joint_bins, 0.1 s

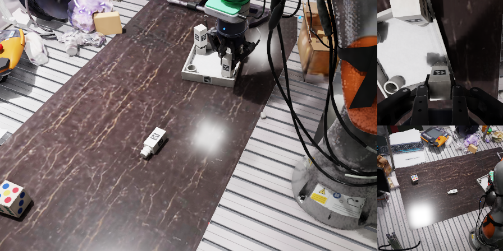R joints -7 27 -30 -113 19 45 50, 377 -232 74, 1 -1 -100, -99 13 -1, 31. Camera 94 541 756, 31 -57 -76, -89 -45 -3

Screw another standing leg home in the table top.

128 128 128 128 128 128 127 163
